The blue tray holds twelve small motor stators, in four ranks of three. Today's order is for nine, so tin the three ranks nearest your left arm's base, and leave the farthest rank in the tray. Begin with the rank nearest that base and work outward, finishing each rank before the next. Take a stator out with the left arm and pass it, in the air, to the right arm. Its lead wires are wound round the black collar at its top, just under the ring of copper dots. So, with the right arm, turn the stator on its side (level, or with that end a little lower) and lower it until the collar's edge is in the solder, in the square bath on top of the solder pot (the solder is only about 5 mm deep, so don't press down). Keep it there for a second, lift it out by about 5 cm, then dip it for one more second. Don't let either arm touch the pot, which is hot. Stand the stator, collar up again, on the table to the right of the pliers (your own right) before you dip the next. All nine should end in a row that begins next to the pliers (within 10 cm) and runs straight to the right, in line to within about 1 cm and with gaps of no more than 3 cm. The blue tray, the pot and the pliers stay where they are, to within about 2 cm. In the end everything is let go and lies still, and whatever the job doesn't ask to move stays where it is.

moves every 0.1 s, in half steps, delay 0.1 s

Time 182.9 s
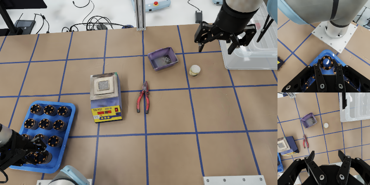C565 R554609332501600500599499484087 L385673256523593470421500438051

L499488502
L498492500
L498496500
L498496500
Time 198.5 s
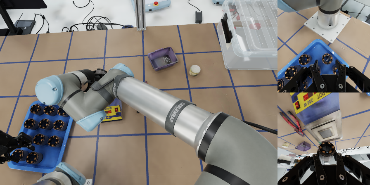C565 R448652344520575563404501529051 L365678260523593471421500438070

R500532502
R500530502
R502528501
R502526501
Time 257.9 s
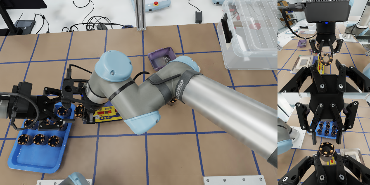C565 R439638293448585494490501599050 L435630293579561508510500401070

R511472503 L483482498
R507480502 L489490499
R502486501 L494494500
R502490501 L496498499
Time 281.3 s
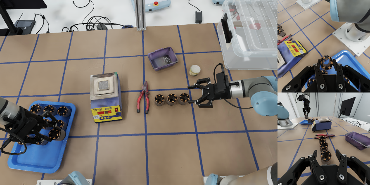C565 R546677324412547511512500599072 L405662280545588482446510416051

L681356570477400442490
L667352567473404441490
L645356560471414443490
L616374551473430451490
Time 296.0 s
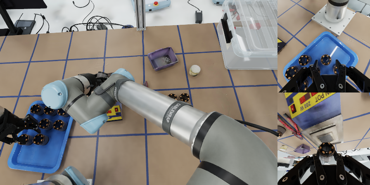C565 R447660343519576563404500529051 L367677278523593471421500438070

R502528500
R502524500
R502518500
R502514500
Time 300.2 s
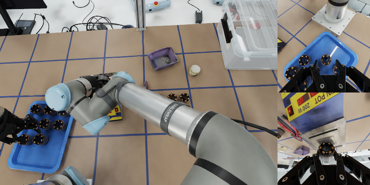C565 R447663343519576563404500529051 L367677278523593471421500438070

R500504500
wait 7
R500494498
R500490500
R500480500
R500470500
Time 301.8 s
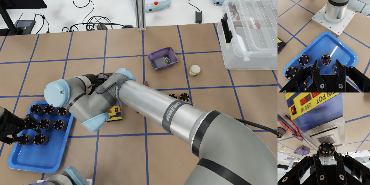C565 R448661343518580557404501529051 L367677278523593471421500438070

R517462508443500518490
R518460508441500519490
R518460508441500519490
R518460508441500519490
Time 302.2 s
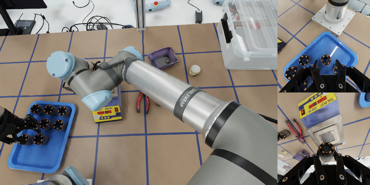C565 R450658344513591539404501529051 L367677278523593471421500438070

R518460508441500519490
R518462508439502519490
R518466508439502519490
R518464508439502519490
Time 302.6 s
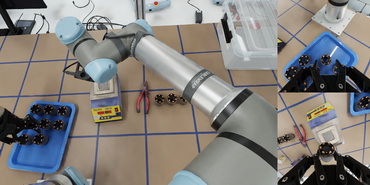C565 R452653346505599515404501529051 L367677278523593471421500438070

R514472505454500516490
R509478504468500510490
R504486501481500507490
R502492501491500504490
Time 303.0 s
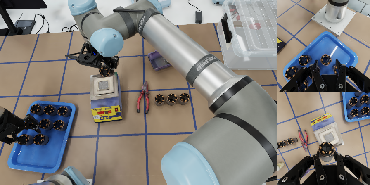C565 R454650346499600493404501529051 L367677278523593471421500438070

R500496500
hold
hold
R509502502498502500490
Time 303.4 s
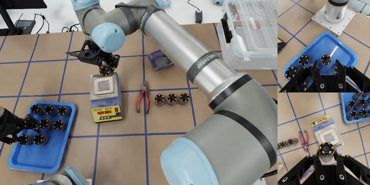C565 R454649346497600491404500529051 L367677278523593471421500438070

R532512511494508501490
R567526520489516505490
R611544530482526509490
R655558535475538515490
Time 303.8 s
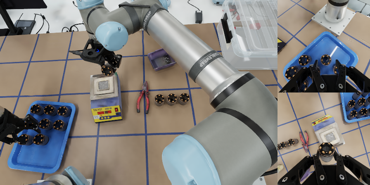C565 R459652348496599488405500533051 L367677278523593471421500438070

R696570535468548522490
R732580528462560528490
R688562517471548524490
R703564505468556529490
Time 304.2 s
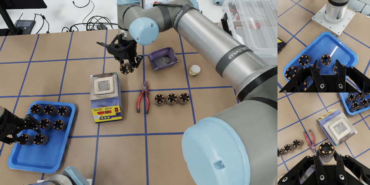C565 R479659352485596478413498549051 L367677278523593471421500438070

R715564487467564533490
R740568469465576540490
R693554470471562534490
R696552453472568538490
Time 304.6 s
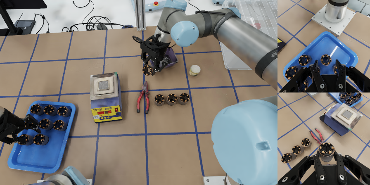C565 R505667352466589471428496570051 L367677278523593471421500438070

R693546439474574544490
R699544421473584550490
R696538410474592554490
R679530401477594555490
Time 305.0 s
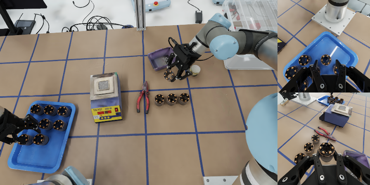C565 R529673346443578475454495589051 L367677278523593471421500438070

R657520401483592554490
R631512405486588551490
R607506415491580546490
R583502428493570539490
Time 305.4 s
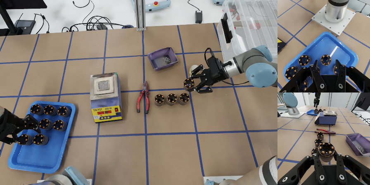C565 R549676334421561495492497600051 L367677278523593471421500438070

R562500441496558532490
R543500456497542521490
R526500471500526515490
R512500483500514506490
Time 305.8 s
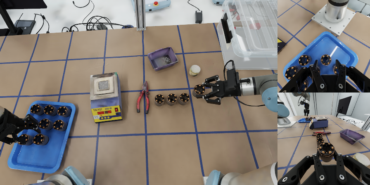C565 R558676327414548517519500598051 L367677278523593471421500438070

R505500488499508504490
R500500494
R499500494
R499500496
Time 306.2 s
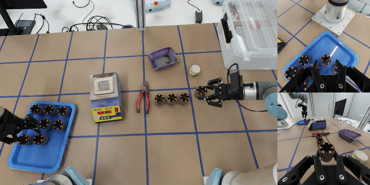C565 R559676326414546520523500597051 L367677278523593471421500438070

hold
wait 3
R498506500
R498512500
R498522500 L502508500
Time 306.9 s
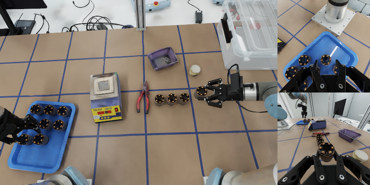C565 R559676325414547520523500597051 L367677278523593471421500438070

R498532500 L501516498
R500540500 L503524497
R500542500 L505530497
R500544500 L505532497
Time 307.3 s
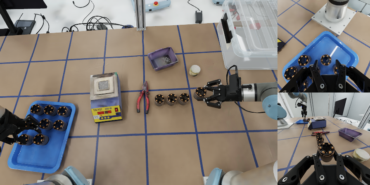C565 R559679326414547520523500597051 L367679278523593471421500438070

R500546500 L505532495
R500546498 L505534495
R500546498 L505534495
R500546498 L505532495
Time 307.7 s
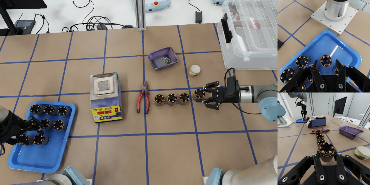C565 R559685326414547520523500597051 L368683277523593471421500438070

R500546500 L505530497
R500542500 L503526497
R500538500 L503522497
R500530500 L503516497
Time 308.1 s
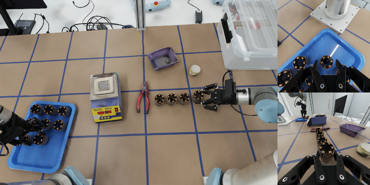C565 R559690326414547520523500597051 L368686277523593471421500438070

R500524498 L501512498
R500516498 L501508498500498500460
R498512499 L502506500500498500460
R498508500 L502504500500500500460
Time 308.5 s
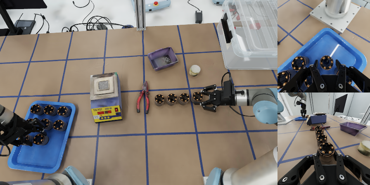C565 R559693326414547520523500597051 L368688277523593471421500438070

R500506500
R500504500500500500521 L500502500500500500460
R500502500500500500521 L500502500500500500460
R500502500500500500521 L500496500500500500460
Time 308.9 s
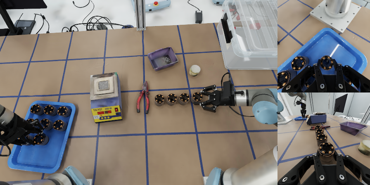C565 R559693326414547520523500597051 L368688277523593471422500438051

R500500500500500500521 L500492500500500500460
R500496500500500500521 L500482500
R502490500500500500505 L500474500
R504480499 L500466500
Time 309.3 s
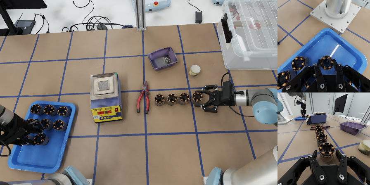C565 R559693326414547520523500597072 L369687277523593471422500438051

R506470499 L498462500
R508462498 L498460500
R510458500 L499458502
R510454500 L499458502
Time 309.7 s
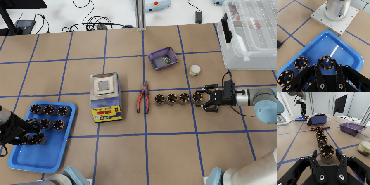C565 R559691325414547520523501597072 L369683277523593471422500438051

R510454500 L499458502
R510454500 L498458500
R510454500 L498458500
R510454500 L498458500
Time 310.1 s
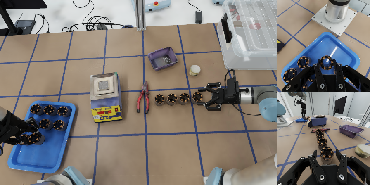C565 R561685325414547520523501597072 L369678277523593471422500438051

R510452500 L498458500
R510458500 L498460500
R508462500 L499462502
R506472500 L499470502
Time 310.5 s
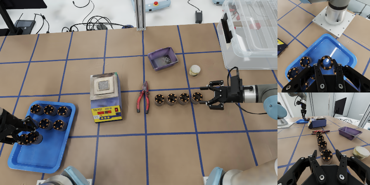C565 R561680325414547520523501597072 L369674277523593471422500438051

R506482500 L500478502
R504488501 L500486500
R504494501 L500492500
R502496501 L500494500
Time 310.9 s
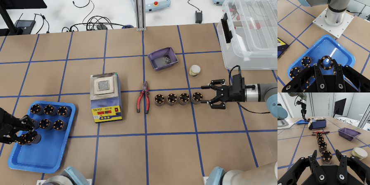C565 R562678325414547520523501597072 L369672277523593471422500438051

R502496501 L499496502
L499496502
hold
hold
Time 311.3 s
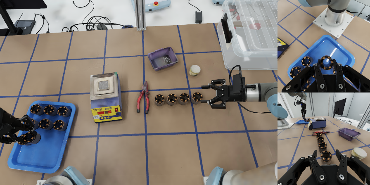C565 R562677325414547520523500597072 L369671277523593471422500438051

L507498502500498498490
L529492509501488496490
L563482519503476489490
L601468532504460484490
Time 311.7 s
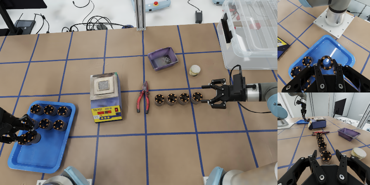C565 R562677325414547520523500597072 L370670277524593471423501437051

L641452543504446476490
L674434551501432471490
L699416555497422464490
L716400555491416457490
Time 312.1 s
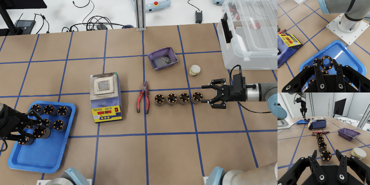C565 R562677325414547520523500597072 L385665282537591479437508422051

L722384554486412452490
L719374550481412447490
L709370542476416446490
L689372537472422447490
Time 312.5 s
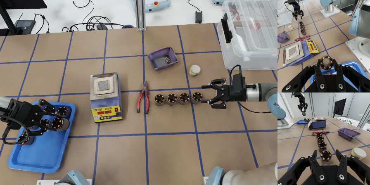C565 R562677325414547520523500597072 L414650289561579495476513404051

L664382529473432451490
L631400523475444457490
L597424515480460468490
L562452509486474479490
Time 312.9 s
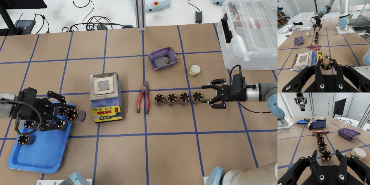C565 R562677325414547520523500597072 L433637293575566506504504400051

L536472503490486486490
L517486502496492493490
L508494500
hold
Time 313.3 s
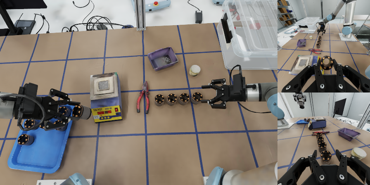C565 R562677325414547520523500597072 L437633293578562508510501401051

hold
hold
R496500499500498498500
R482498502497494497500
R458494504494488491500
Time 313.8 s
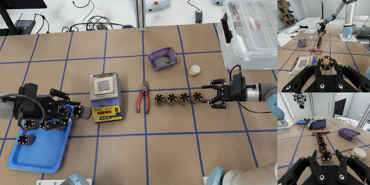C565 R562677325414547520523500597072 L437633293578561509511500401051

R432488509488480486500
R402480512484474479500
R371470514483470473500
R340460513482466468500
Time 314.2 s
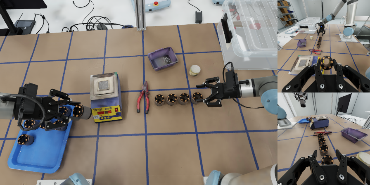C565 R553676326416553509514505599072 L437633293578561509511500401051

R313450510482466463500
R287436504485466458500
R261422494491468455500
R310436492495476464500
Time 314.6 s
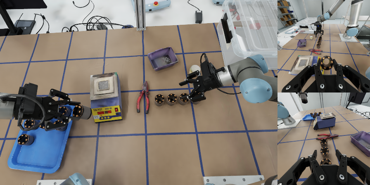C565 R533671327423564495502511599072 L437633293578562509511500401051

R295424479499478465500
R281412464504482466500
R254394446508484467500
R301410453508488475500
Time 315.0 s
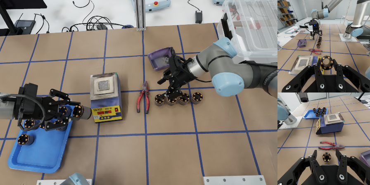C565 R505661324436576486493513599072 L437633293578562509511500401051

R288398436511490479500
R284388418514492482500
R330410431511494487500
R320398415514496488500
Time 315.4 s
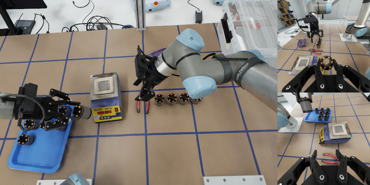C565 R479650316444582487490509599072 L437633293578562509511500401051

R321394403515498492500
R320388391515498494500
R332388388516500496500
R356400396512500499500
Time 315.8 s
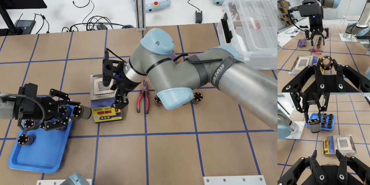C565 R461640306447584490489505599072 L437633293578562509511500401051

R393422420510500500500
R431446445506500500500
R461466469
R480480484
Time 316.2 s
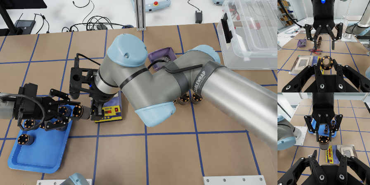C565 R446630295448585493489501599072 L437633293578562509511500401051

R490488494
R495492497
R498494500
R498494500
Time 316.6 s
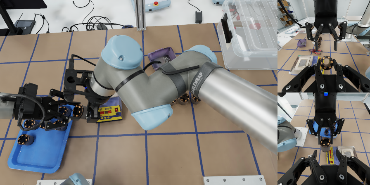C565 R445629294448585494489501599072 L437633293578562509511500401051

R500496502
hold
hold
hold
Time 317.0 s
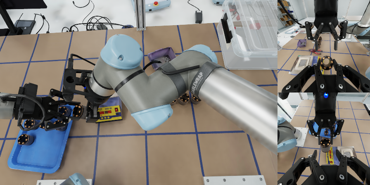C565 R445628294448585494489500599072 L437633293578562509511500401051

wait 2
R496510499
R489520499
R483530496
R476540496
R474544494
R471546493
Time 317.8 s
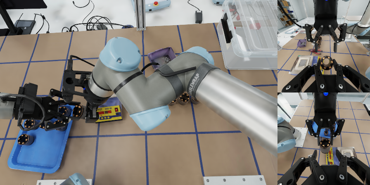C565 R443631294447585495489500599072 L437633293578562509511500401051

R473546492
R473546492
R478538493
R480534495
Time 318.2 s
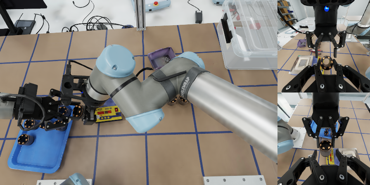C565 R440635294447585495489500599072 L437633293578562509511500401051

R482530494
R486526495
R488524495
R493518496
